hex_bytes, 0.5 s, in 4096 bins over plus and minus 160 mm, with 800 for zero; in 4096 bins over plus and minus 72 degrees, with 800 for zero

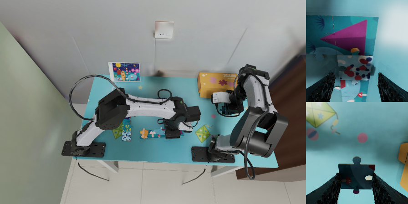R 363 719 373, 0 100 -2, 13 1 99, 44. L 89 805 291, -4 100 -1, 9 0 -100, 61. Camera 826, 1 87 50, 100 -1 0

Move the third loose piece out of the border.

800800800800800800AA98007F87FE8048048075CC
